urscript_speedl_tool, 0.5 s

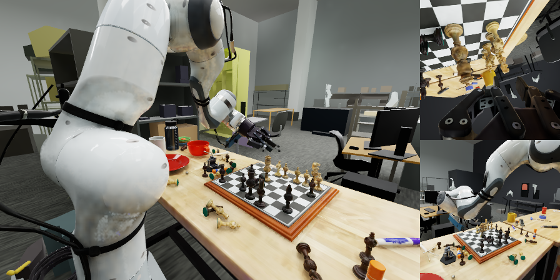R 265 218 717, 73 52 -44, 64 -32 70, 34. Camera 370, 0 25 97, 100 0 0

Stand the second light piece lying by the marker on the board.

speedl(in_tool([-0.077, -0.080, -0.017, 0.21, 0.47, -0.20]), a=5)
rq_move(158)
